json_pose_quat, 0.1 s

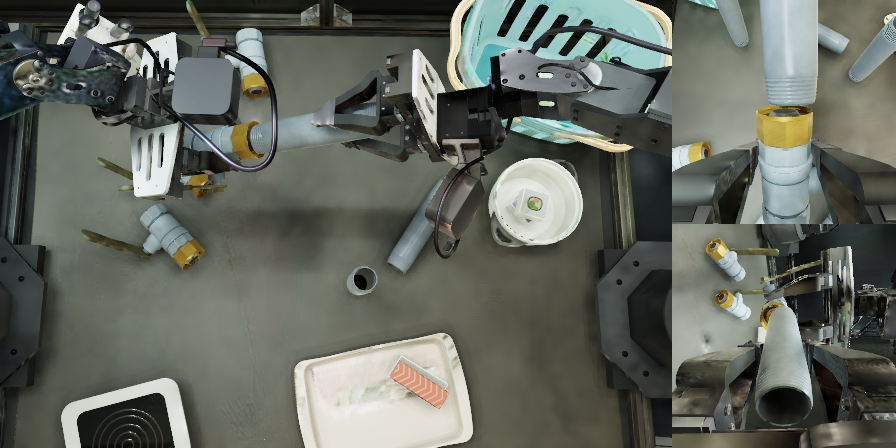R 185 -8 249, -3 91 -41, 11 41 90, 33. L 187 98 183, -1 -58 -81, -100 1 1, 37. Camera 15 -5 734, 15 -2 -99, 1 -100 2
{"right": {"position": [0.185, -0.008, 0.249], "rotation": [0.040, -0.040, -0.840, -0.539], "gripper": 0.033}, "left": {"position": [0.187, 0.098, 0.183], "rotation": [0.219, 0.669, -0.678, 0.212], "gripper": 0.037}}

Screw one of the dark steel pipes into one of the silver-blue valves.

{"right": {"position": [0.187, -0.011, 0.242], "rotation": [0.039, -0.043, -0.842, -0.536], "gripper": 0.000}, "left": {"rotation": [0.218, 0.669, -0.678, 0.211], "gripper": 0.000}}
